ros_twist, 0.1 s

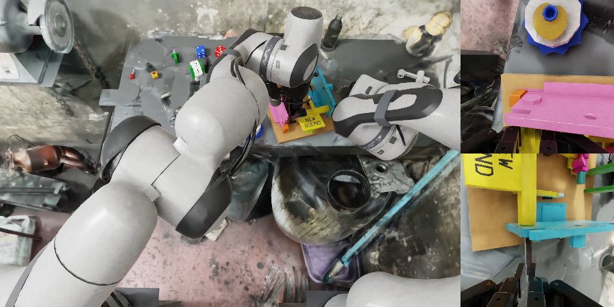R 611 -361 63, 51 13 -85, 81 24 53, 10. L 567 -186 53, -19 -6 -98, 94 28 -20, 21. Camera 72 -2 922, 39 0 -92, 2 -100 1

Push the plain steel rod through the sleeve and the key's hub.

right_twist: {linear: {x: -0.002, y: 0.022, z: 0.001}, angular: {x: 0.00, y: 0.00, z: 0.00}}
right_gripper: {position: 0.000}
left_twist: {linear: {x: 0.000, y: 0.000, z: 0.000}, angular: {x: -0.01, y: -0.02, z: 0.01}}
left_gripper: {position: 0.000}
